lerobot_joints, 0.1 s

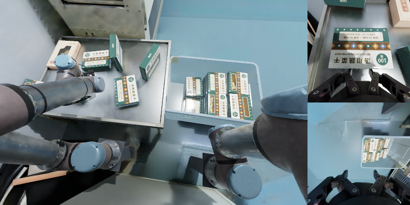R joints 15 -99 107 -108 -62 -70, 371 -684 333, 50 -3 -87, 3 100 -1, 88. L joints 99 -80 134 -145 -77 98, 378 554 29, -1 22 -98, 100 2 0, 61. Camera 73 8 766, 34 10 -94, 13 -99 -6
{"right_j1.pos": 15.1, "right_j2.pos": -98.7, "right_j3.pos": 106.5, "right_j4.pos": -107.6, "right_j5.pos": -62.1, "right_j6.pos": -70.3, "right_grip.pos": 100, "left_j1.pos": 98.6, "left_j2.pos": -80.5, "left_j3.pos": 133.9, "left_j4.pos": -145.1, "left_j5.pos": -77.3, "left_j6.pos": 98.1, "left_grip.pos": 69}

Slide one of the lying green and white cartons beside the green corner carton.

{"right_j1.pos": 15.1, "right_j2.pos": -98.7, "right_j3.pos": 106.5, "right_j4.pos": -107.6, "right_j5.pos": -62.1, "right_j6.pos": -70.3, "right_grip.pos": 100, "left_j1.pos": 107.5, "left_j2.pos": -76.3, "left_j3.pos": 129.1, "left_j4.pos": -146.6, "left_j5.pos": -77.8, "left_j6.pos": 107.1, "left_grip.pos": 69}
